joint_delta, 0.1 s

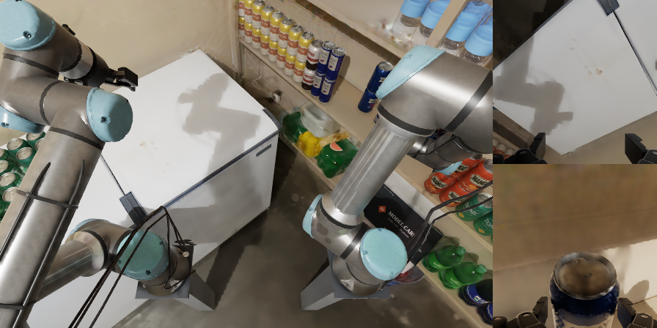R joints 50 -66 127 -201 -116 -160, 476 -682 185, 24 -78 -58, -96 -29 0, 78. L joints 73 -127 112 -103 -81 -15, 372 371 470, 50 2 -87, -1 100 1, 87. Camera -179 22 977, 52 2 -85, 0 -100 -2

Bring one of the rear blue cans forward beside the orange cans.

R497504496499502498460
